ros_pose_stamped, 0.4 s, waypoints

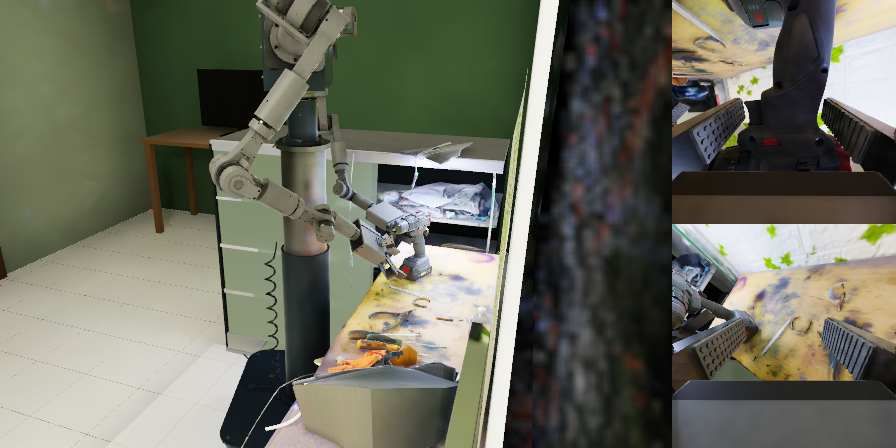R 292 -146 142, 64 44 -62, 18 -88 -44, 78. L 364 83 140, 73 -64 -24, 67 73 11, 78. Base. Camera 203 -1498 757, -7 94 -34, 100 7 0
right_pose: {position: {x: 0.2918, y: -0.1461, z: 0.1421}, orientation: {x: -0.901, y: -0.002, z: -0.357, w: 0.245}}
right_gripper: {position: 0.0782}
left_pose: {position: {x: 0.3644, y: 0.0829, z: 0.1400}, orientation: {x: 0.316, y: 0.719, z: -0.186, w: 0.590}}
left_gripper: {position: 0.0778}
base: {forward: 0.0000, left: 0.0000, turn_left: 0.000}

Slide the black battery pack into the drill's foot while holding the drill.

right_pose: {position: {x: 0.2916, y: -0.1462, z: 0.1420}, orientation: {x: -0.903, y: -0.002, z: -0.355, w: 0.243}}
right_gripper: {position: 0.0806}
left_pose: {position: {x: 0.3522, y: 0.0977, z: 0.1388}, orientation: {x: 0.318, y: 0.721, z: -0.186, w: 0.588}}
left_gripper: {position: 0.0806}
